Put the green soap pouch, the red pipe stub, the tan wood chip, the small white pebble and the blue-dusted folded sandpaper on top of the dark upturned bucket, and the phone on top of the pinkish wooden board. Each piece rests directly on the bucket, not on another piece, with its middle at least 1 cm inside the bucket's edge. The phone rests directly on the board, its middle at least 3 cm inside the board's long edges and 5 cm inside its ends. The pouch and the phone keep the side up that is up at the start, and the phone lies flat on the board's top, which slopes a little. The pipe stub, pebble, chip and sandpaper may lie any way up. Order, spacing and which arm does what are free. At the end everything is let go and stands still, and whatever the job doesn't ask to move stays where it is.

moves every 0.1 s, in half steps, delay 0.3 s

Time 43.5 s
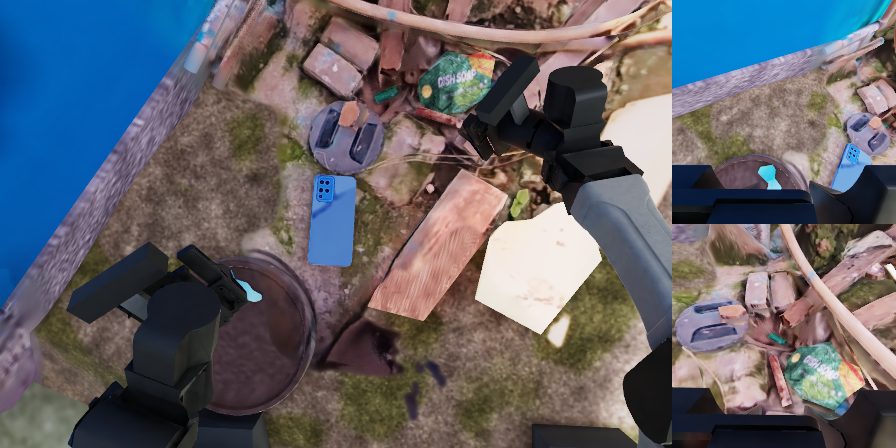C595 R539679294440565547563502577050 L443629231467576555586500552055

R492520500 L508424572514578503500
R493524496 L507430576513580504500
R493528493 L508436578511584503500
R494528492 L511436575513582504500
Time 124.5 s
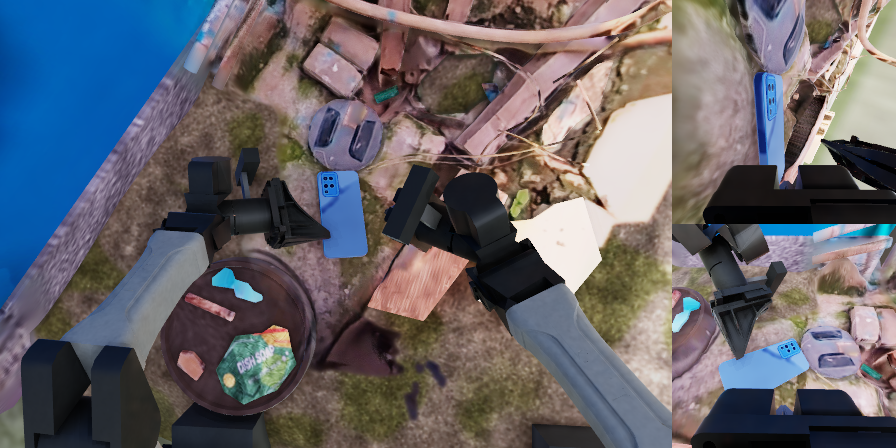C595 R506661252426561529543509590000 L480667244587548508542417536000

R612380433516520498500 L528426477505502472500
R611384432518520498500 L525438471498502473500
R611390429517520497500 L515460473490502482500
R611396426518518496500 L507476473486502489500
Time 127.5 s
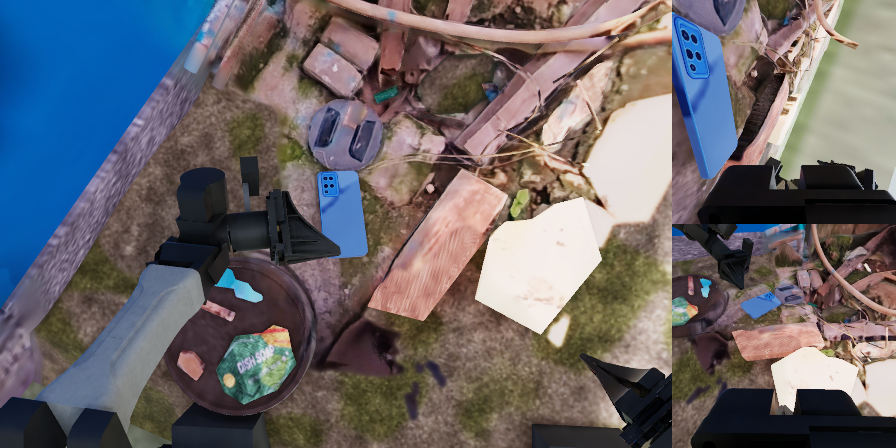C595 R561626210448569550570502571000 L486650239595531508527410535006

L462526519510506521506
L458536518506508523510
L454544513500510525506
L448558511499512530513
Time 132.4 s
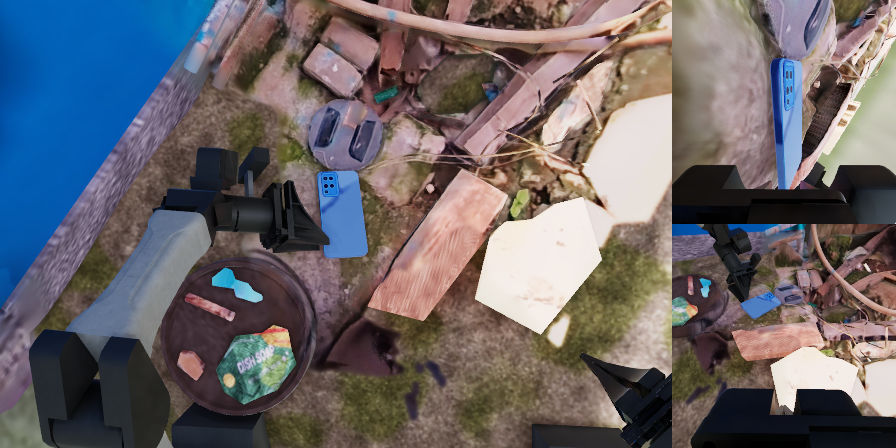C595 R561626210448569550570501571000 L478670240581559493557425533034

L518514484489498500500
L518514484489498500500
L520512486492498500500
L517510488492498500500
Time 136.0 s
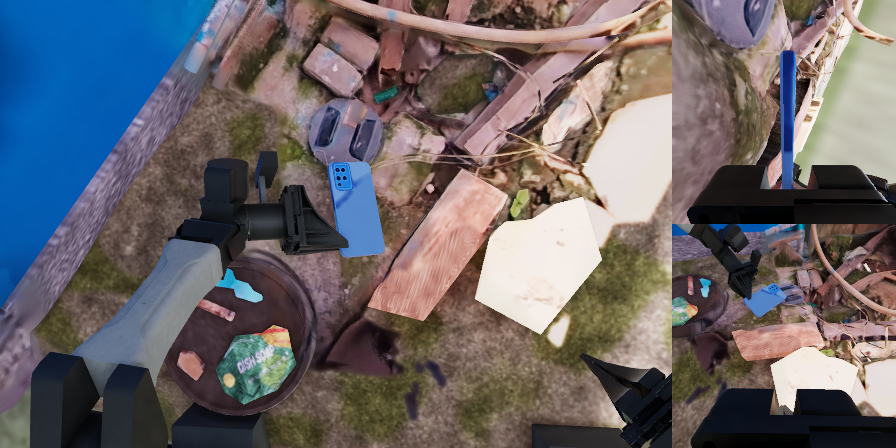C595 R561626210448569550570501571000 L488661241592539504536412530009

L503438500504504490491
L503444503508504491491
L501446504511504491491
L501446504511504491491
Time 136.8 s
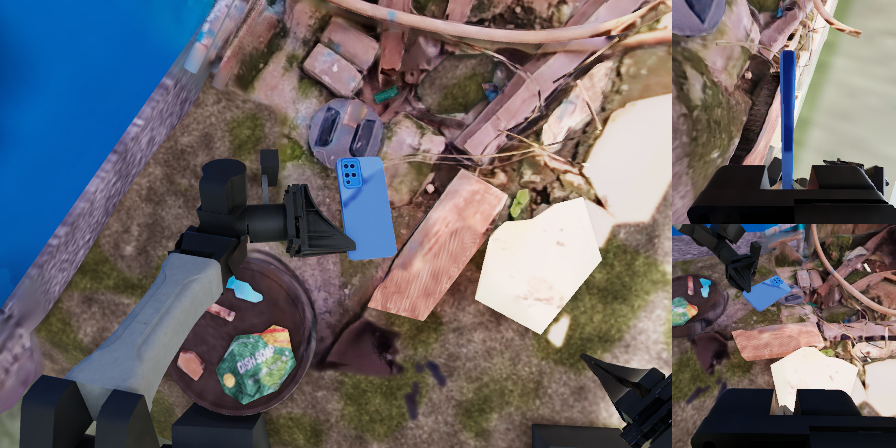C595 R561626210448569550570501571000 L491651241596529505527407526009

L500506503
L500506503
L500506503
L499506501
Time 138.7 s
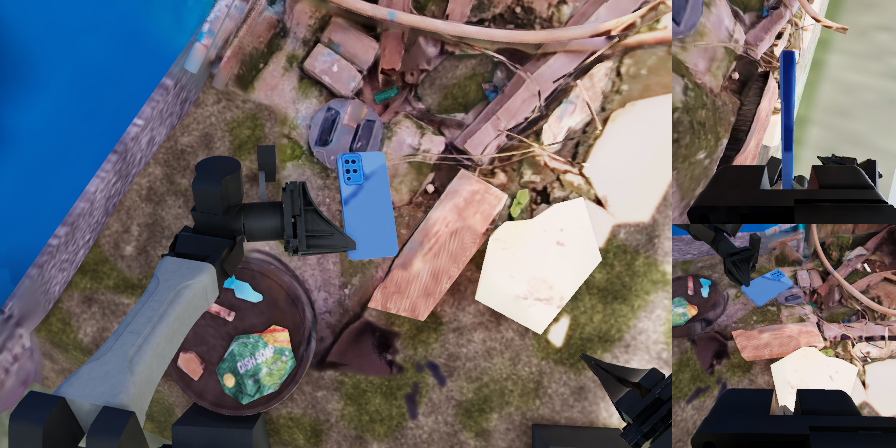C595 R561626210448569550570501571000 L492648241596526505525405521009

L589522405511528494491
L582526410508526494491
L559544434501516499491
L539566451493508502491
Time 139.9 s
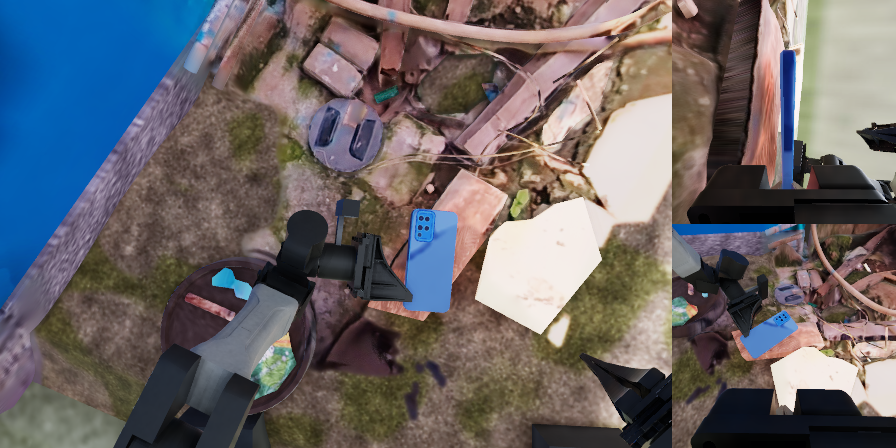C595 R561626210448569550570501571000 L514665220597521488522402501009

L504506496
L504506496
L504506496
L503506497
L501504499
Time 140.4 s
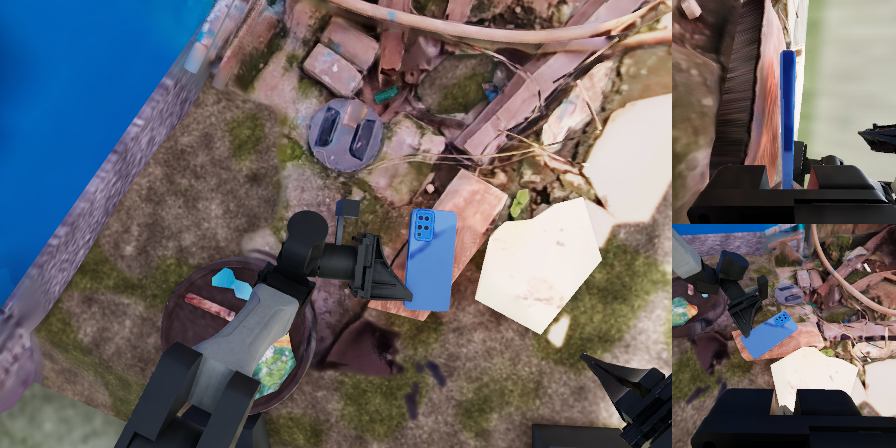C595 R561626210448569550570501571000 L514665220597522488522402502009

hold
hold
hold
L501498499500500503514
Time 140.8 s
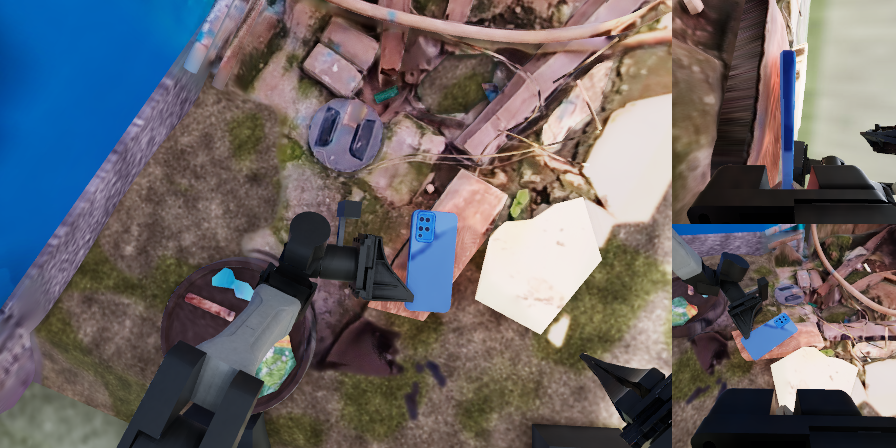C595 R561626210448569550570501571000 L514666220597522488523403502009

L501496499500500508511
L503500500503502523517
L503504503510502532506
L503504508523504536509
L500506511529504539505
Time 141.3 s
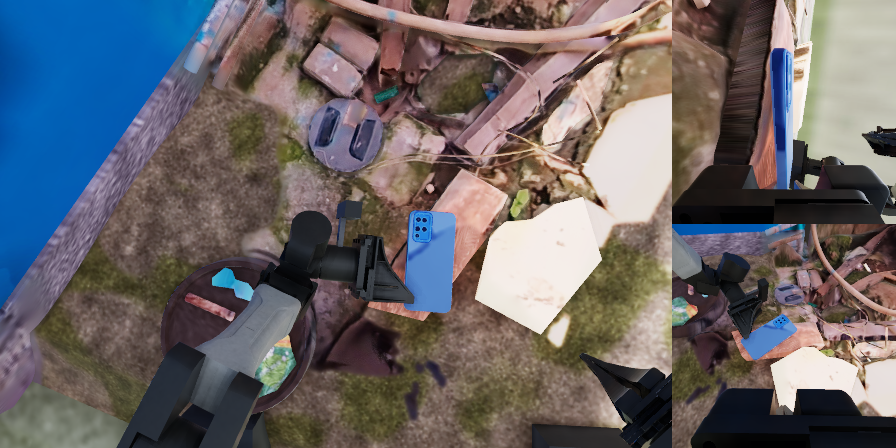C595 R561626210448569550570501571000 L514666219596525487526404508021

L496504516532504539500
L490506519530502541500
L488506521526502531500
L486506526523500522500
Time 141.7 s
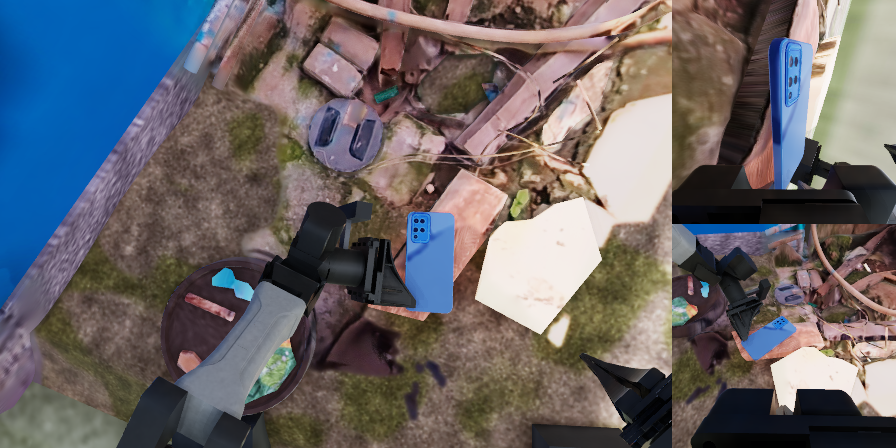C595 R561626210448569550570501571000 L513666217588543483545411509028

L471498527521498515500
L455488529519498512500
L449454532519498510500
L445422539521500504500
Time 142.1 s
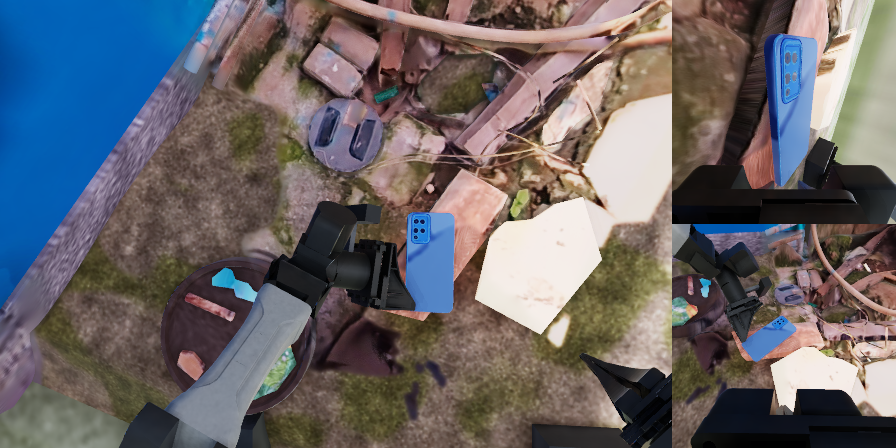C595 R561626210448569550570501571000 L512666217582555483556417502028

L464420566542512494500
L484430591563524486500
L497460598572532484500
L497484589572536484500
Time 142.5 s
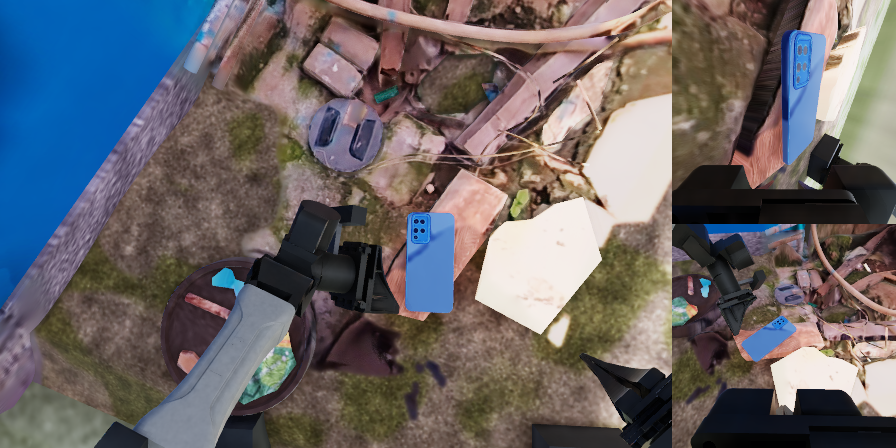C595 R561626210448569550570501571000 L505662217578559482561421502028

L495508585568538485500
L493526579565538488500
L493528579565540488500
L493520582566540486500
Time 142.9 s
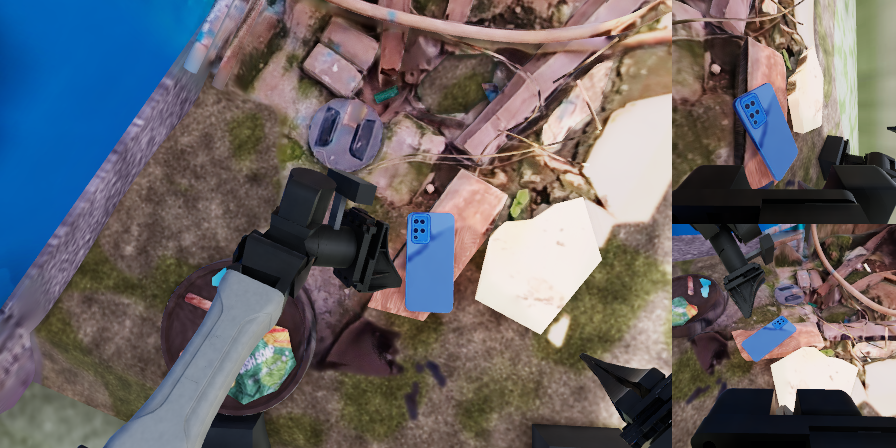C595 R561626210448569550570501571000 L507655233582556490549422462028

L494516586569540484500
L494516586569540484500
L494518584568538485500
L495518582566538486500
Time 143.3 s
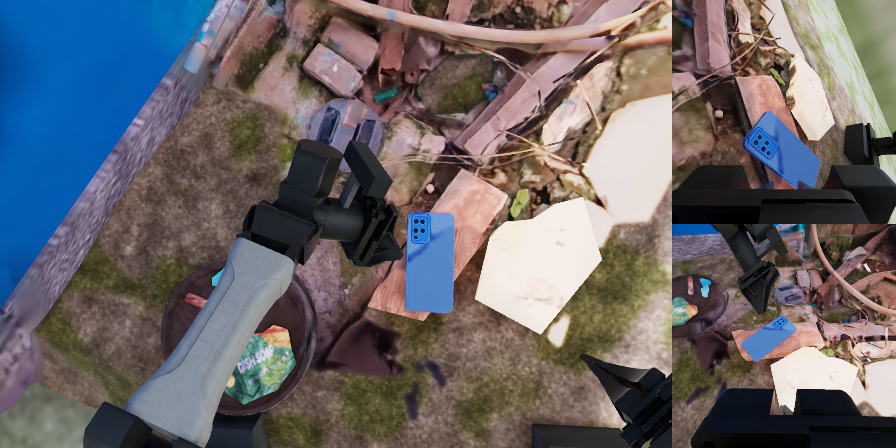C595 R561626210448569550570501571000 L508658245584554490533436431028

L494520581565538485505
L495520582565538485505
L500536581565538485500
L505552581568536485500
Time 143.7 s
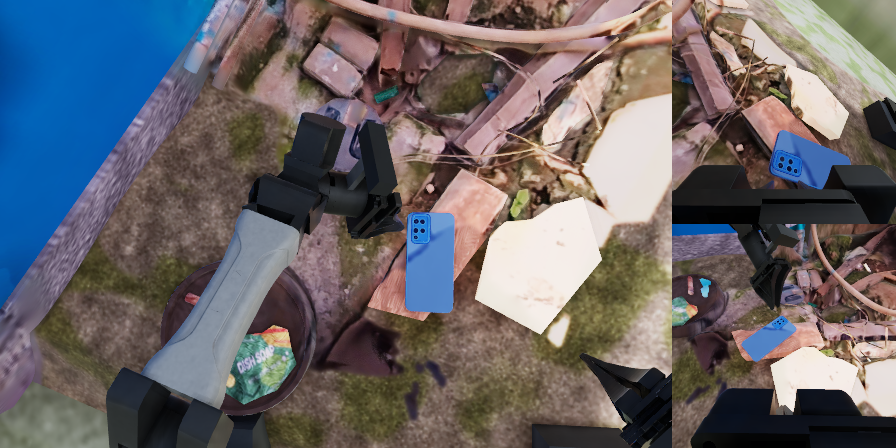C595 R561626210448569550570501571000 L510661256586550489512459410031

L515580559554528488500
L519600538535520492500
L519594518520512497500
L517578508510506498500
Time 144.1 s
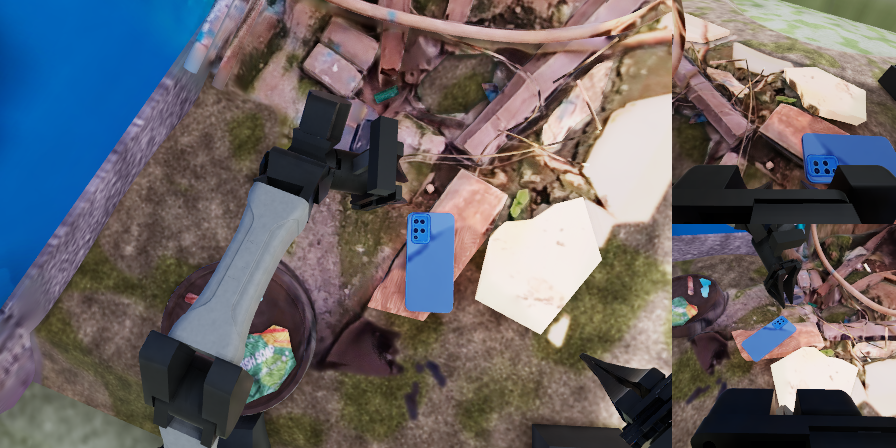C595 R561626210448569550570501571000 L513668268587547488493488401033

L516538504507504498500
L509510506
L504496510
L500496511
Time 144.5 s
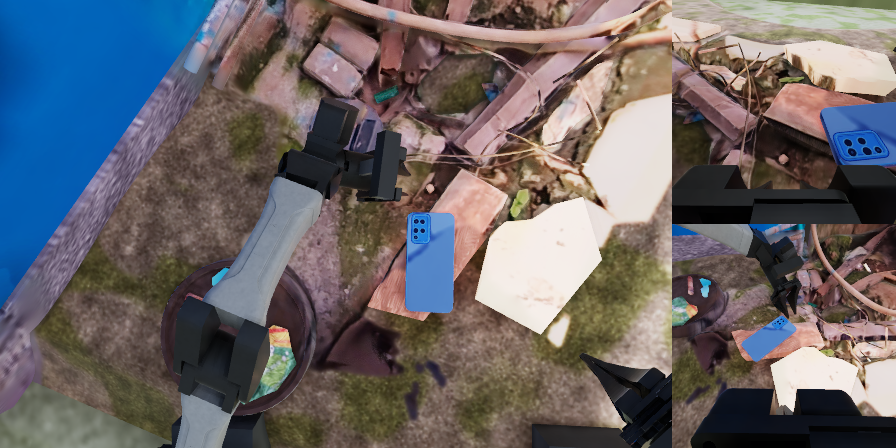C595 R561626210448569550570501571000 L515681269588547487488494401033

L500496511
L500496511
L499500507
L497504503
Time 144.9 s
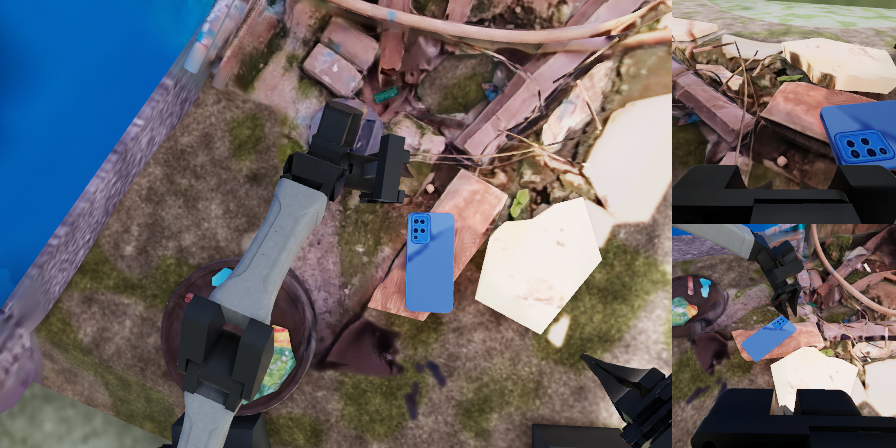C595 R561626210448569550570501571000 L516682269588546487488495401033

L496508499
L496508499
L496506499
L497504500
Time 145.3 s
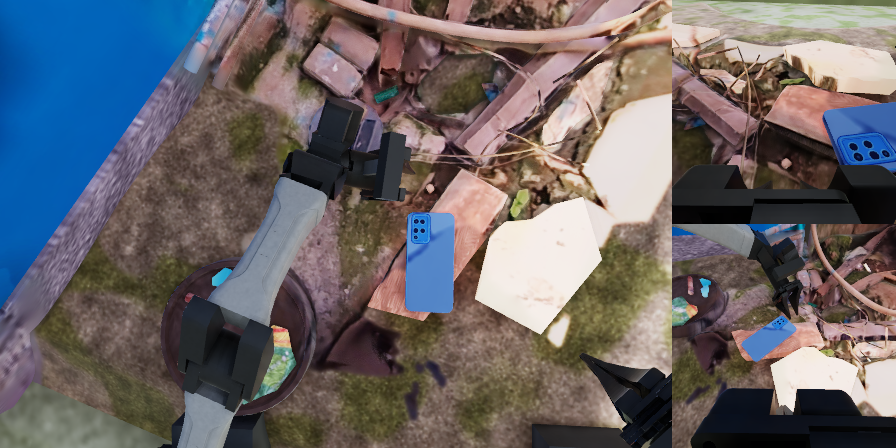C595 R561626210448569550570501571000 L517681270588546488487498401033

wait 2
L510510498
L523520497
L532528495
L541530490
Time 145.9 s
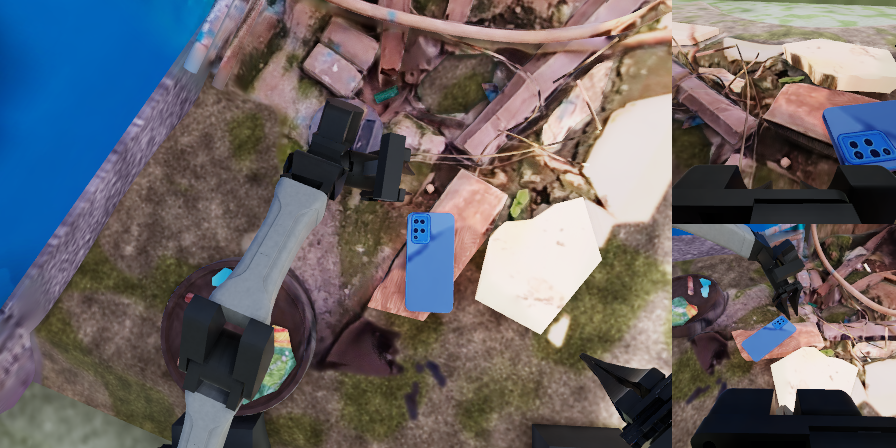C595 R561626210448569550570501571000 L517682270588546487487497401033

L545528488
L542524491
L531520497
L521518498
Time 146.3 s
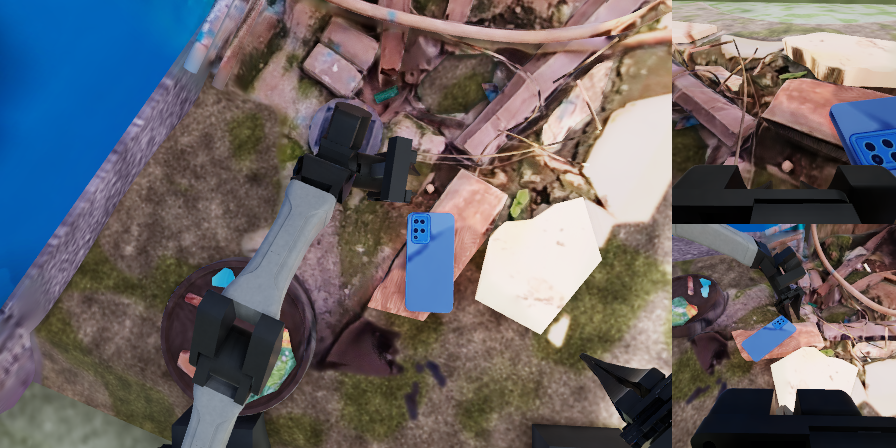C595 R561626210448569550570501571000 L520686270588546487487498401033

L513510501497496503491
L508506500499496504491
L507504498
L506504497
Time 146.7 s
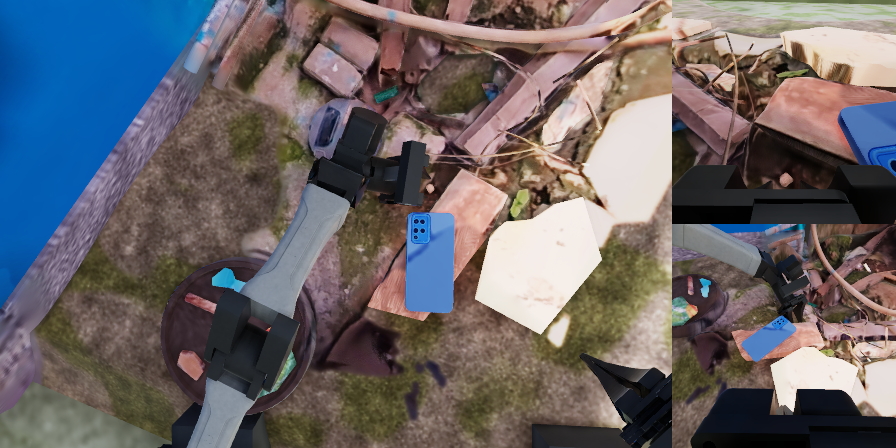C595 R561626210448569550570501571000 L525690269588546487486498401030

L507504496
L506504497
L506504497
L506504494500500503476
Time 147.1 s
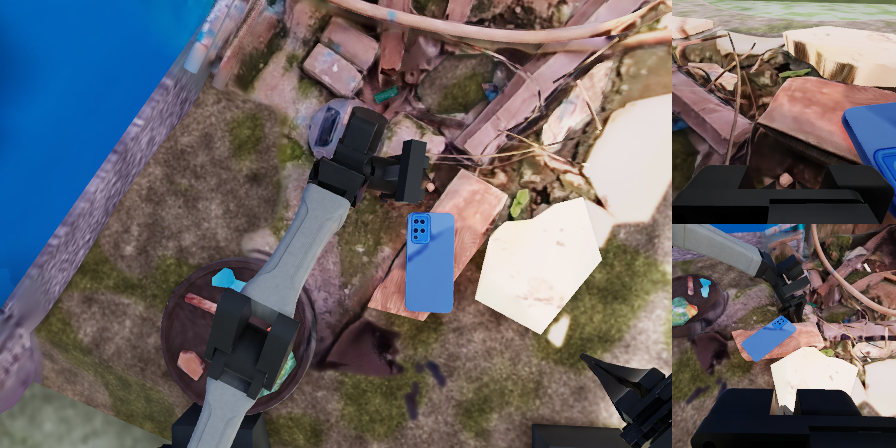C595 R561626210448569550570501571000 L525690269588546488487498401024

L504504493500500503476
L491484489497502503488
L481466490496502501488
L466440495499500501488
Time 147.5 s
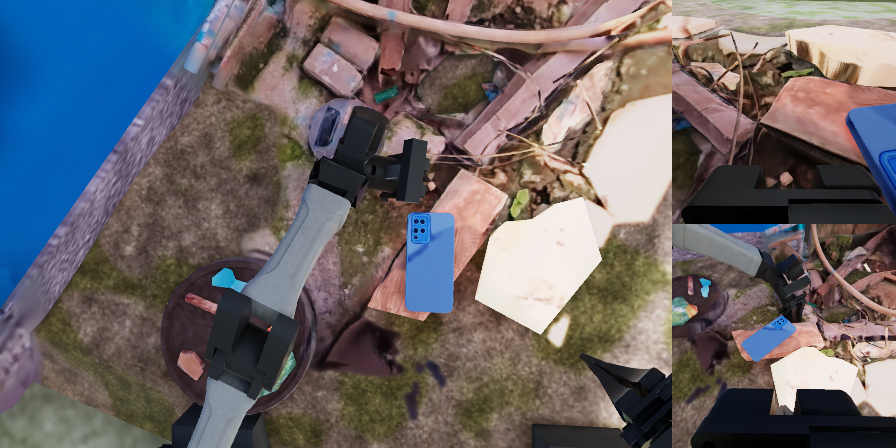C595 R561626210448569550570501571000 L525690270588546489488498401012

L455414503
L441380518506500497490
L433348535511500491490
L445364547518500487490
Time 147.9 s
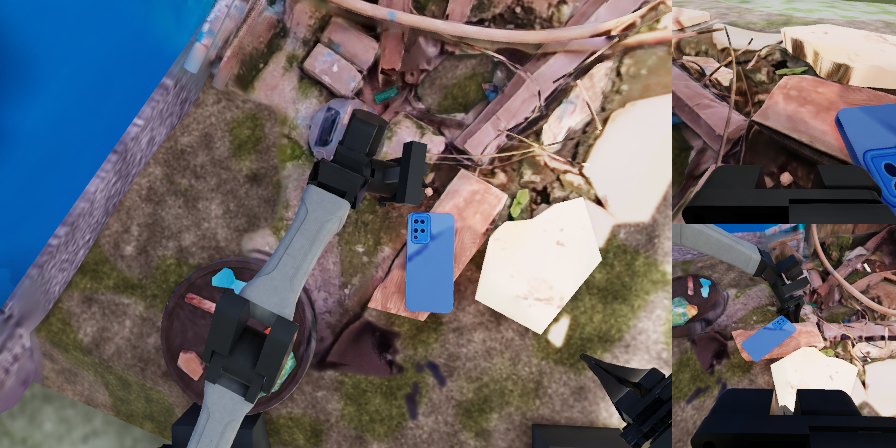C595 R561626210448569550570501571000 L522689265586549485488491401012

L447360549521500484490
L447360535515502487490
L454364533517504486490
L461360546524502484490
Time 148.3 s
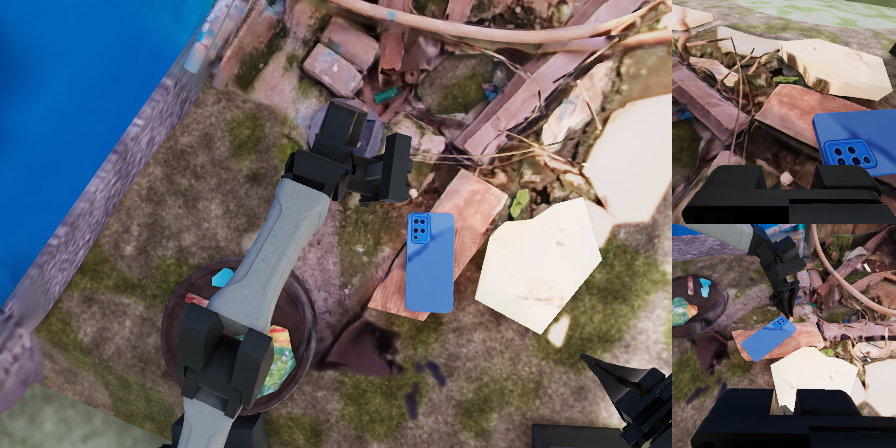C595 R561626210448569550570501571000 L515678267585551485489489401012

L475378546525502483490
L486400537524502484490
L492420528520502486490
L492430523515500487490
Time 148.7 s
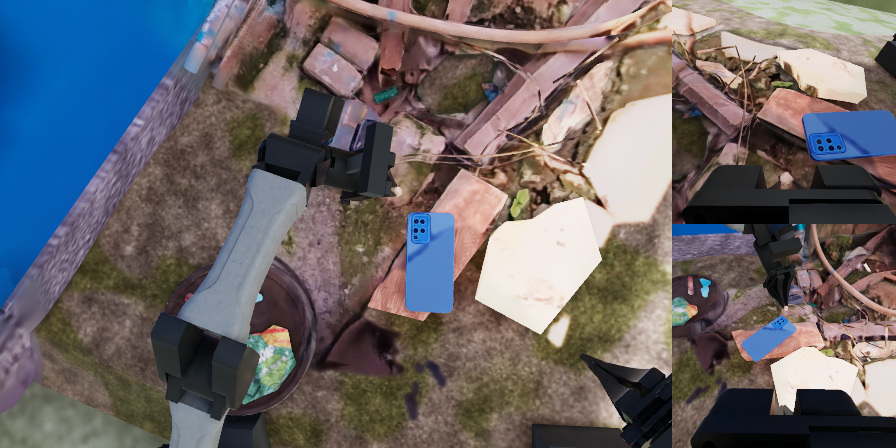C595 R561626210448569550570501571000 L508669267584551483488487402012

L493430521514500486490
L492432520513500487490
L492438520511500489490
L492460514507498493490
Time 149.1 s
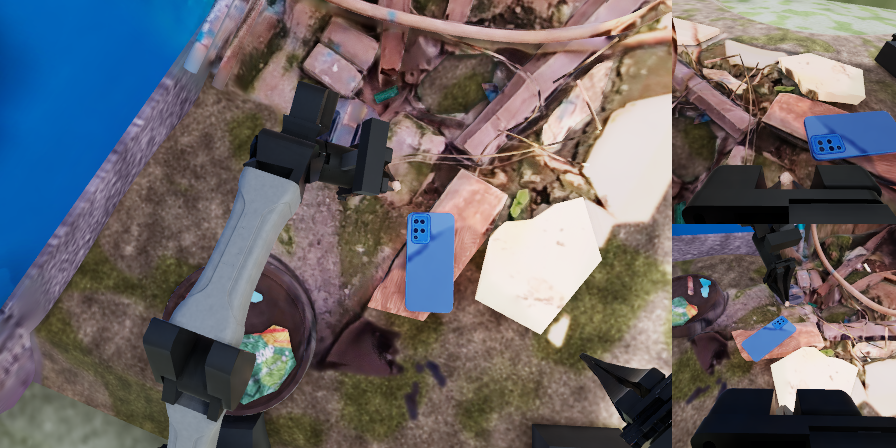C595 R561626210448569550570501571000 L508665269585550484487491401012

L497484506
hold
L501508493
L501512493
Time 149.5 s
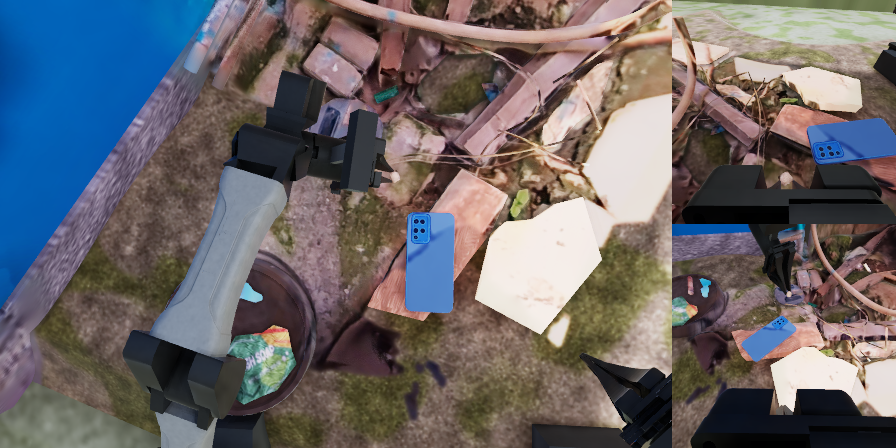C595 R561626210448569550570501571000 L506657272587547488487497401012

L501512493
L501512493
L499508496
L500506497
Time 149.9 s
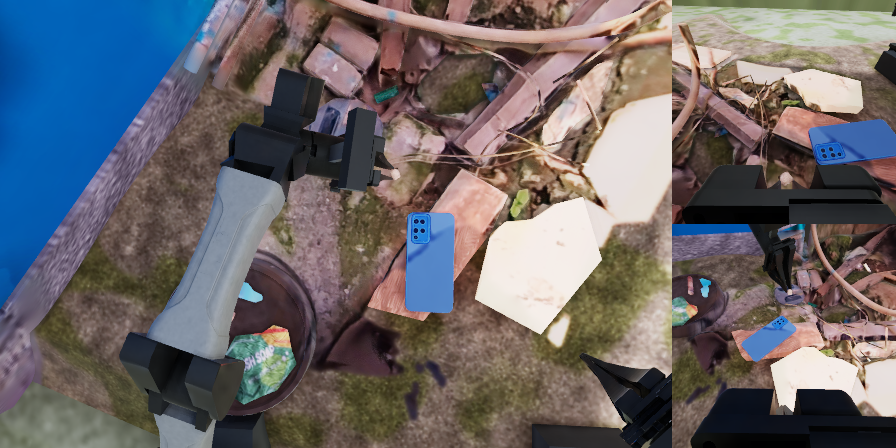C595 R561626210448569550570501571000 L506656272588546488487498401012

L500504500
hold
hold
hold
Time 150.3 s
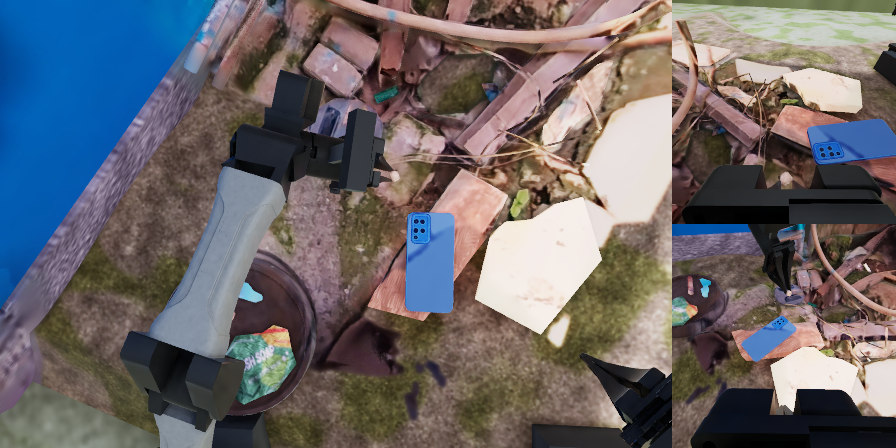C595 R561626210448569550570501571000 L506657271588546488488497401012

L481500485500494503490
L461496468500488506490
L436488440496480510500
L416476437496472510500
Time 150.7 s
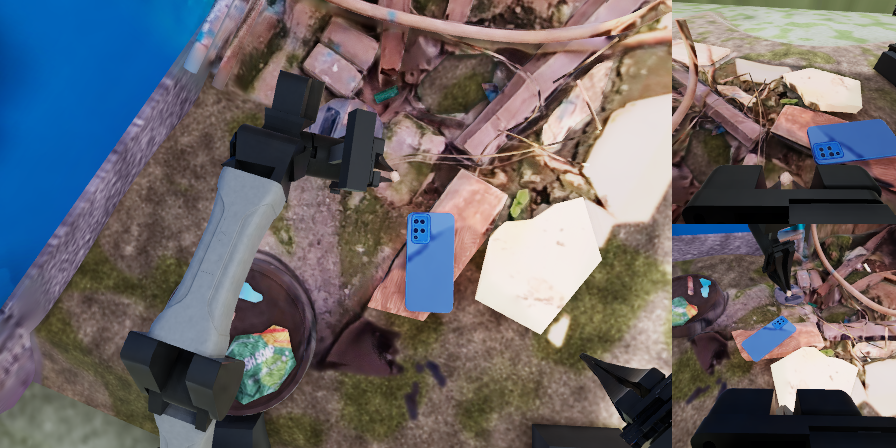C595 R561626210448569550570501571000 L506658271588546488488497401006

L392470425495462514500
L500500500500500500500
L500500500500500500500
L514512511508504497500
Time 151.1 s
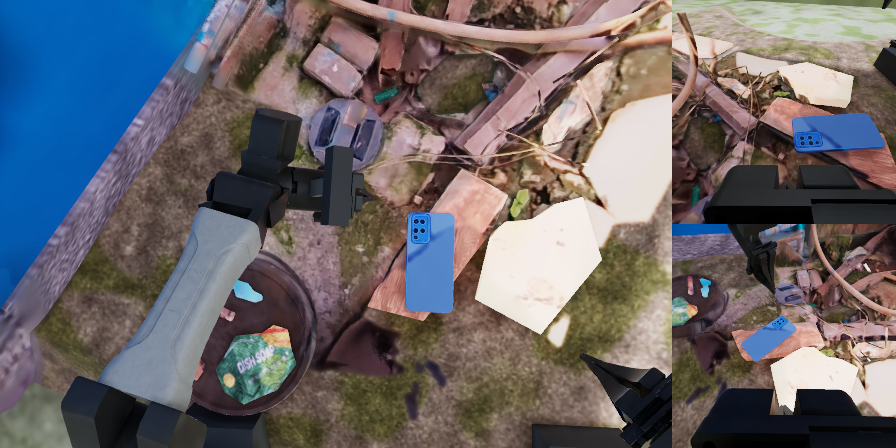C595 R561626210448569550570501571000 L497656261587549496497498400000

L497520477
L498506490
hold
L501496501
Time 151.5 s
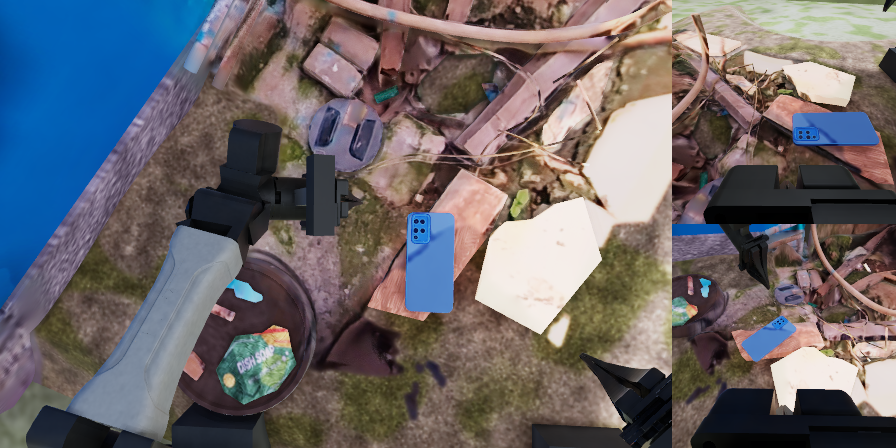C595 R561626210448569550570501571000 L494655260587550500501498400000

L501496501
L520512508499506501514
L540528514497510503509
L561546526496516504518
L572574526490518507507
L560582516489516509506
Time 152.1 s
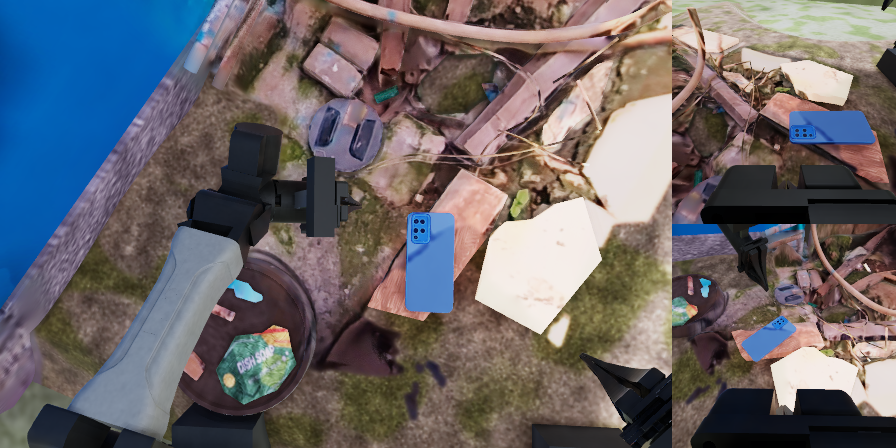C595 R561626210448569550570501571000 L495655260587550499500497400007

L553588515493514507504
L551586519496512507505
L538568515497508506500
L534576502497506506500
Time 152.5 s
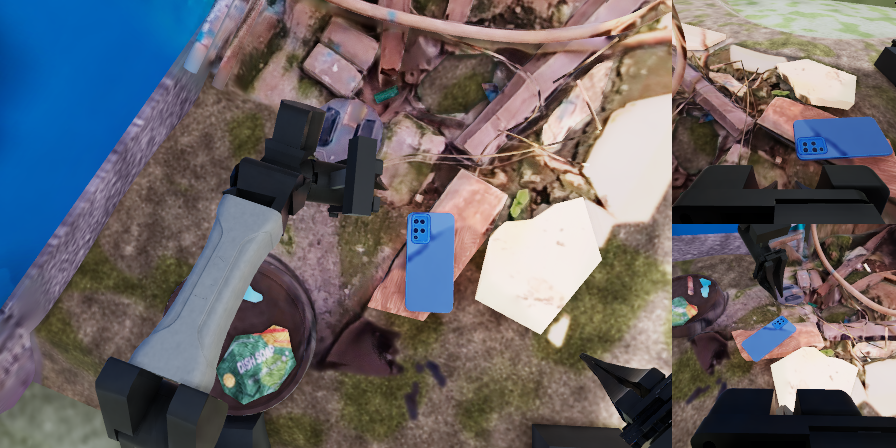C595 R561626210448569550570501571000 L505661264585552489492492401021

L528576497496506504500
L523570500496504504500
L520572494496502504500
L517570491496502504500
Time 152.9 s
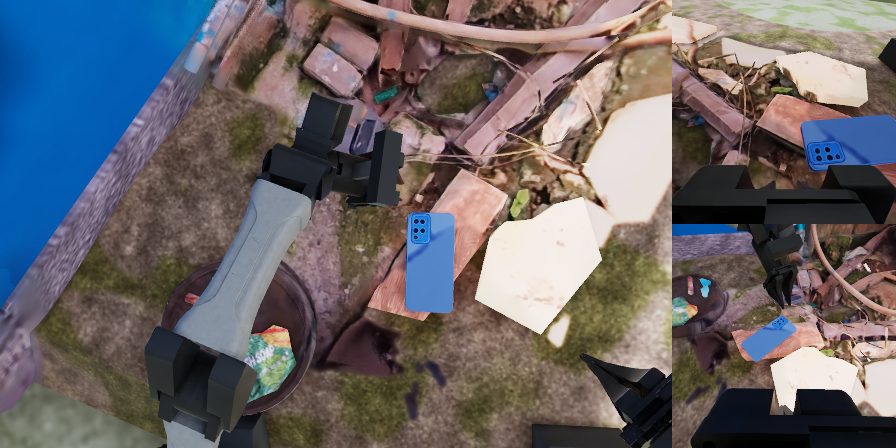C595 R561626210448569550570501571000 L511668266584553485488492401025

L517568491496502504500
L513568484492500506500
L511566489492500506500
L510560487492500506500
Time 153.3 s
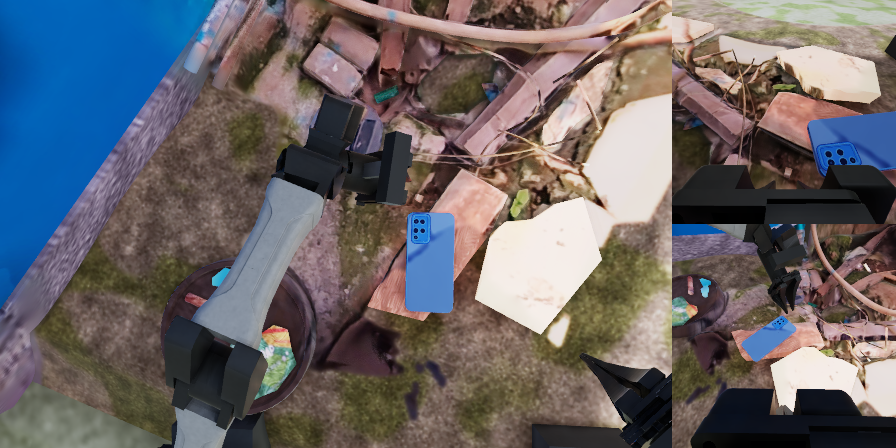C595 R561626210448569550570501571000 L514673267584553485487494401025

L510560487493500504500
L511560489493500504500
L510560487493500504500
L507562484492500506500
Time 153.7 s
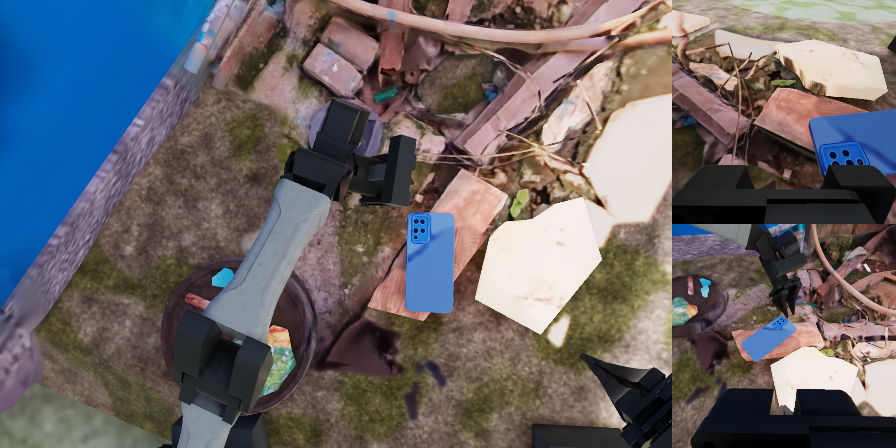C595 R561626210448569550570501571000 L516677266583553485487493401025

L504556484492500506500
L503550486492500506500
L503546489493500504500
L503548489493500504500
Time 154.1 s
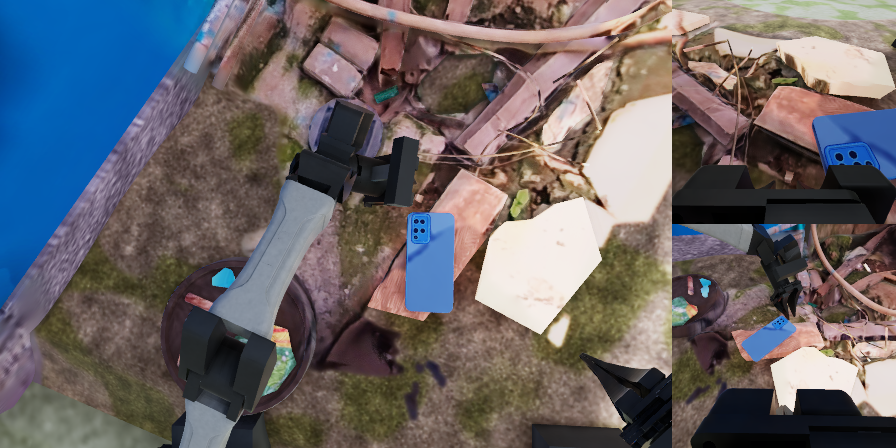C595 R561626210448569550570501571000 L517679267584553485487493401025

L503546489493500504500
L501540487493500504500
L503522494
hold
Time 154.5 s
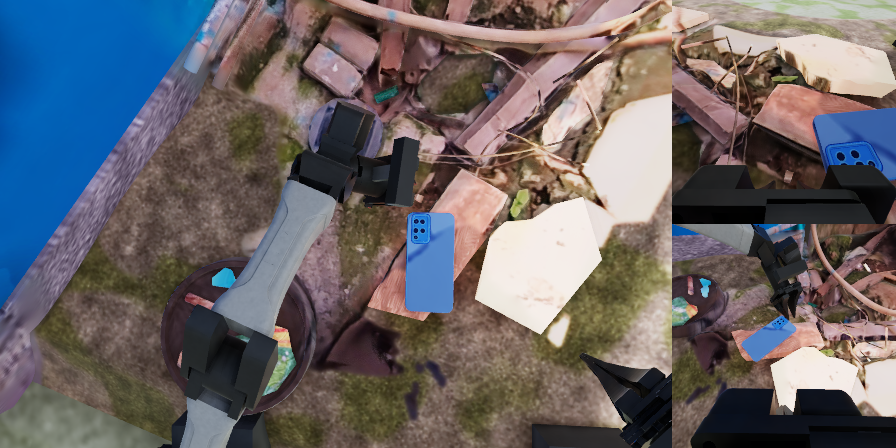C595 R561626210448569550570501571000 L517682266583553484487491401025

L503492506
L500492503
L499496501
hold
